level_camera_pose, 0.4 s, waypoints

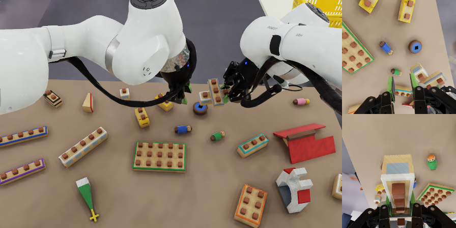R 164 648 592, -47 88 9, 13 16 -98, 32. L 39 594 542, 23 96 18, 35 -25 90, 31. Camera 778, 0 78 62, 100 0 0
R541662398453588509513516402032 L510648386523596518535475590031

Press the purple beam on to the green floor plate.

R531664396452586520498522402000 L514644390526594520516475595031
